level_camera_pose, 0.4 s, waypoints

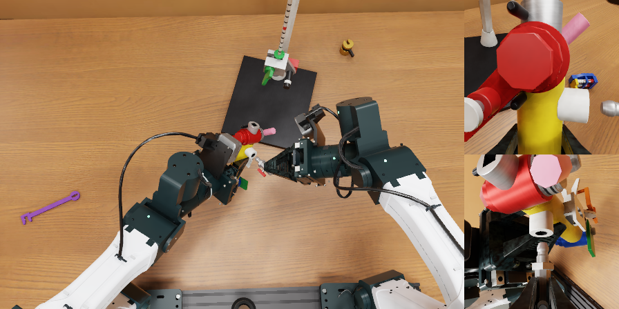R 75 707 214, -87 49 5, 49 87 3, 10. L 16 750 246, 65 45 62, 74 -18 -65, 28. Camera 928, 0 95 32, 100 0 0
R519677304413549505549587503010 L504687311565545562574482435028

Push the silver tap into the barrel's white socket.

R518677304413549506549587503000 L504687312565544562574482435000
